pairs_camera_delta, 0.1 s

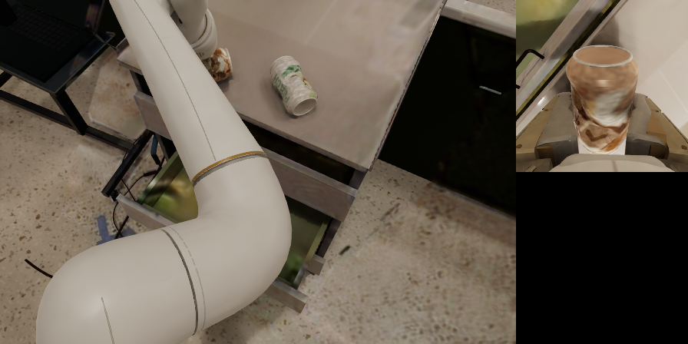R -109 -212 737, 6 15 99, -29 -94 16, 61. Camera 1330, 0 -50 -86

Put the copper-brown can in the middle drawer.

rotation rx=+0.0 ry=+0.0 rz=+0.1 grip=-41
